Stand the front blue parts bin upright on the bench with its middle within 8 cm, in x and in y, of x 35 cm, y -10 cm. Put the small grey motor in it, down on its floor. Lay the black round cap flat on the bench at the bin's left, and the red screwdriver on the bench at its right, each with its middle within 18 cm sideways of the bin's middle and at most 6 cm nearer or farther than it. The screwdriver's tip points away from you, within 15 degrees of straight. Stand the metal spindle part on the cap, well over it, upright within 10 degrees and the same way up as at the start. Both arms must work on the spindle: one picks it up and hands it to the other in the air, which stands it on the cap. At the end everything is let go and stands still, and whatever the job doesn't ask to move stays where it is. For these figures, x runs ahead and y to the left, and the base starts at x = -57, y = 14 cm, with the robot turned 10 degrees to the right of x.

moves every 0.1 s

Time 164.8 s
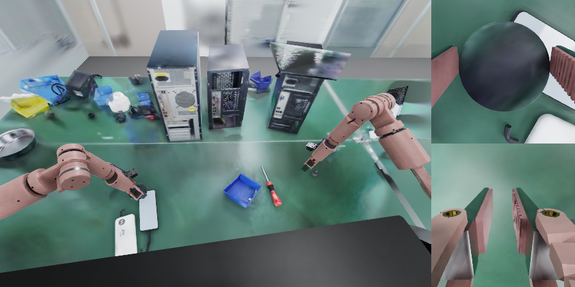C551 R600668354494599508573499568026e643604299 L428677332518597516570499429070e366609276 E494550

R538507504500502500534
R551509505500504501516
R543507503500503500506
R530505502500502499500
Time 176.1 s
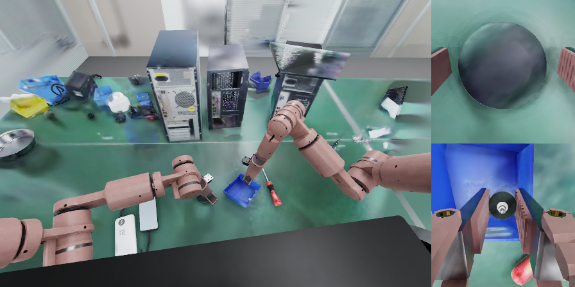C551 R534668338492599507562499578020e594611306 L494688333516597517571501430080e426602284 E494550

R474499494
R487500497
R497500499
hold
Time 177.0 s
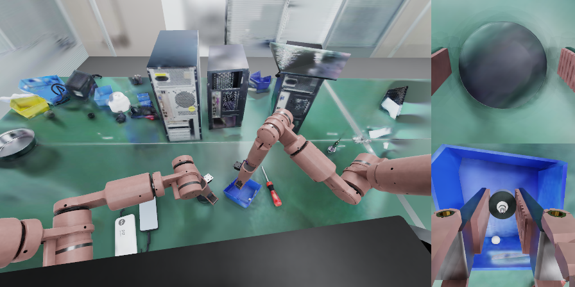C551 R529676337491599508562499578020e590612303 L494688333516597517571501430080e426602284 E494550

R502528497
R502519497
R501513499
R501509499
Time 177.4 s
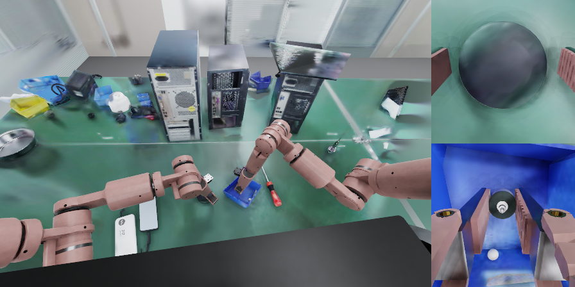C551 R530684336492599508562499578020e592614300 L494688333516597517571501430080e426602284 E494550

R500505499
hold
R500500500500500501514
R500500500500500501513
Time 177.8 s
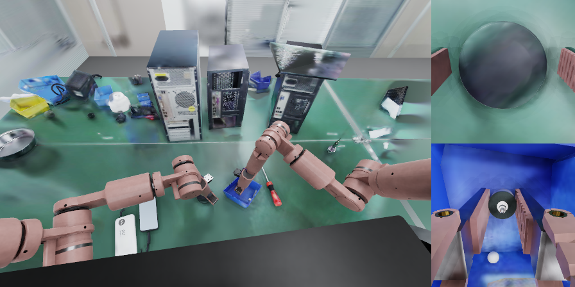C551 R530685336492599507562499578025e592614300 L494688333516597517571501430080e426602284 E494550

R501501500500500500511
hold
hold
hold
R500490500 L500496501
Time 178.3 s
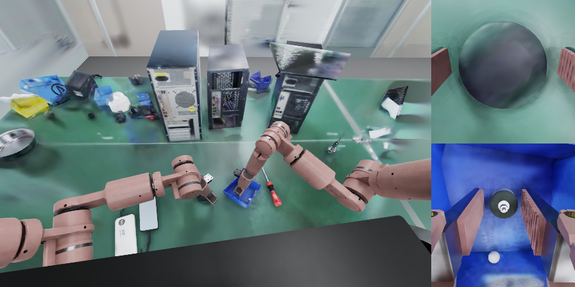C551 R530685336492599507562500578031e592614300 L494687333516597517571501430080e426602284 E494550

R500480500 L500492501
R499465501 L499485500
R499451501 L500478500501500499500
R518461507504504502529 L499472500504501495465
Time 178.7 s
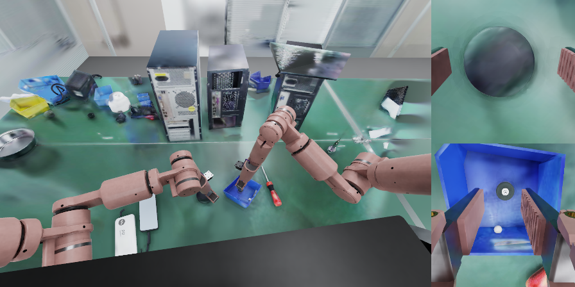C551 R531669336491599508562499578036e593612304 L495679333519596519571500429075e423604284 E494550

R537475511508508504529 L498467499506503492465
R551489512510510504519 L495470496508504489474
R556499513511511504500 L495471496509505487493e469528477
R558502512510512504500 L494474495509505488500e473526472
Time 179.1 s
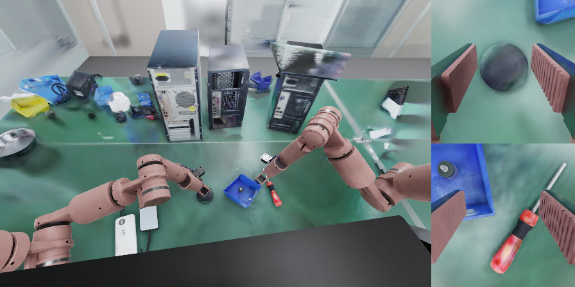C551 R552664342486596525574494567059e614615298 L493664332536588530565499424044e410613278 E494550

R559502511510512505500 L495473495509504487500
R560502511511511504500 L495473495509504487500
R560502511510511503500 L495473495509504488500e476516472
R560502510510512504500 L495473495509505488500e479515468
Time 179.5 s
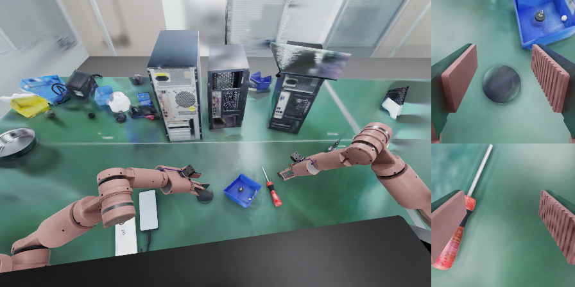C551 R577664349484589543586491551059e641612282 L492651330555574539559499419044e399620267 E494550

R560502510510512504500 L495473495509504487500
R560502509510511503500 L494478496507504490500
R560502509510511503500e530476444 L495482496506503492500
R559503508509511504500e519479444 L497487498505502494500e494506480
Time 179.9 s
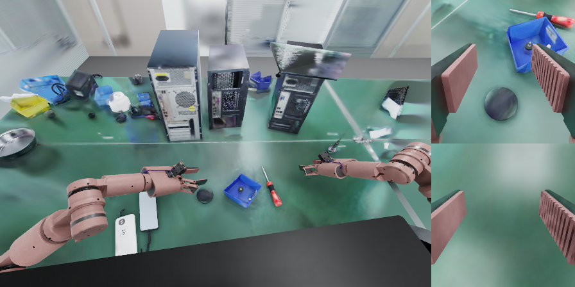C551 R601663355486579560594491534059e658602261 L491641329567560544554500416044e390623259 E494550

R559502510510512505500 L497493498503502496500e501505482
R560502509510512504500 L499496499
R559502508509511504500
R557504511509511504500
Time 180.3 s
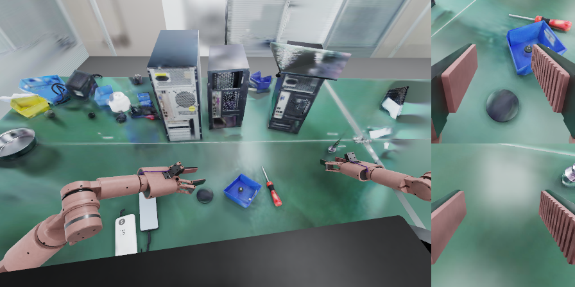C551 R626663362492567574599495516059e663594244 L490640329569557544553501415044e390624254 E494550

R557506514509511504500e502492488
R552509518507509504500 Le510502493
R548511521506507503500 Le511502492
R535508517504505502500
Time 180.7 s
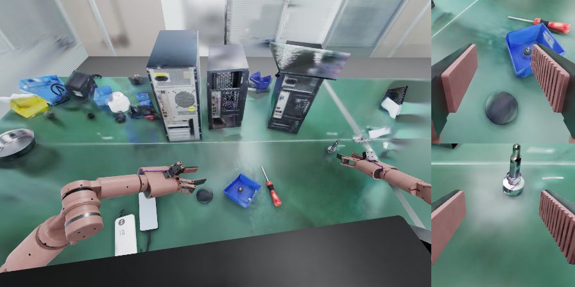C551 R648666370498559581600499502059e665590245 L490639329569557544554500416044e392625253 E494550

R523506511502503501500
R510503506
R502501501
hold
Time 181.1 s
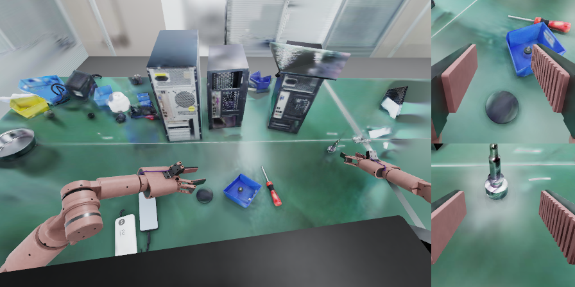C551 R653668373500558582600499501059e667589248 L490639329569557544553501415044e392625253 E494550

hold
hold
hold
R499506507500500500495
R498511514500500500495
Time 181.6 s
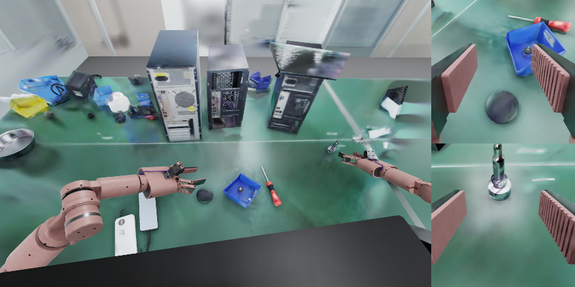C551 R651669375499557582600500501057e667590251 L490640329569557544553501415044e392625252 E494550

R496517523
R495522530
R495523532
R495523532
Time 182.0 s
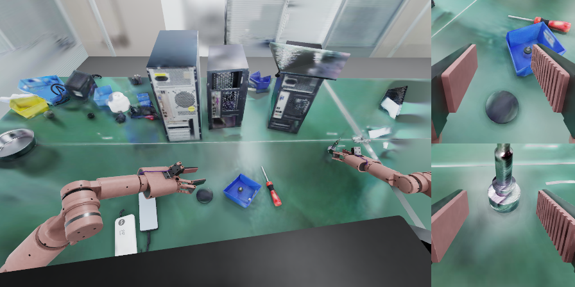C551 R649679387499558582600500501056e664595264 L490640329569557544553501415044e392625252 E494550

R497517526
R498512521
R499508515e495502519
R500505510
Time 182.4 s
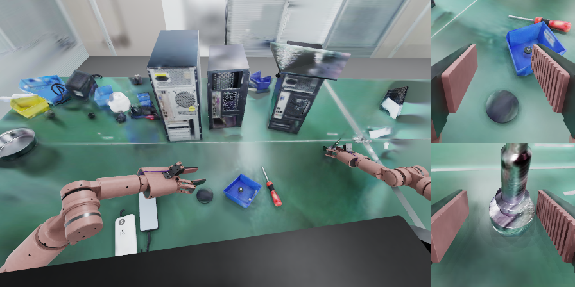C551 R648684395499557582600500501056e662596276 L490640329569557544553501415044e392625252 E494550

R500503505
R500501502
R500501500501500500464
R500500500501500500464e498504498
